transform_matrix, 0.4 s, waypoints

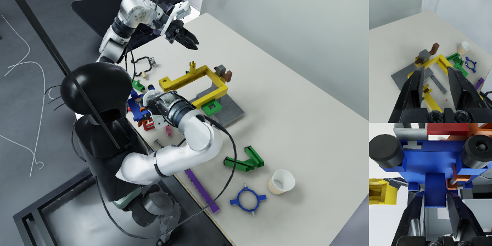R 177 85 215, 13 71 -69, -98 19 1, 26. L 370 65 345, 49 -72 -49, -73 -65 22, 30. Camera -35 -357 824, 34 40 -85, 76 -65 0
right matrix: -0.144 -0.981 0.132 0.177 -0.673 0.194 0.714 0.085 -0.726 0.014 -0.688 0.215; gripper: 0.026
left matrix: 0.480 -0.729 0.488 0.370 -0.250 -0.647 -0.721 0.065 0.841 0.224 -0.493 0.345; gripper: 0.030

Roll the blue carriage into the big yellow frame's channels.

right matrix: -0.081 -0.993 0.084 0.173 -0.714 0.116 0.690 0.030 -0.695 -0.004 -0.719 0.233; gripper: 0.000
left matrix: 0.480 -0.729 0.487 0.370 -0.250 -0.646 -0.721 0.065 0.841 0.225 -0.493 0.345; gripper: 0.031
